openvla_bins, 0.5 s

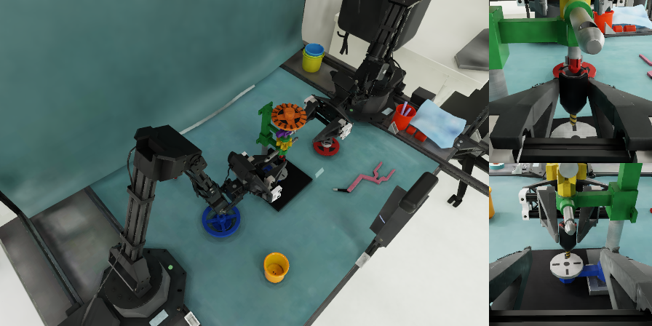R 175 -84 906, -76 60 -25, -64 -63 44, 54. L 95 -3 905, 78 -52 36, 63 64 -45, 22. Camera 824, 0 -60 -80

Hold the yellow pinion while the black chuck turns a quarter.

128 128 128 128 128 128 211 126 127 120 124 124 131 28
